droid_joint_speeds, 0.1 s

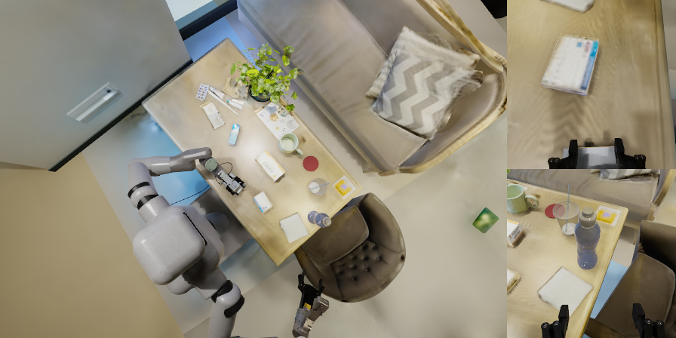R joints -52 31 75 -126 31 45 67, 253 -447 307, 75 29 -59, 35 -94 -1, 70. L joints 5 40 25 -116 3 30 -56, 272 46 55, 9 -71 -70, -99 -12 0, 41. Camera 275 -44 1366, 10 9 -99, 74 -67 1

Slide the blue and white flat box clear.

[0.00, 0.00, 0.00, 0.00, 0.00, 0.00, 0.00, 0.00, -0.14, -0.16, 0.17, 0.07, 0.10, 0.11, 0.02, 0.41]
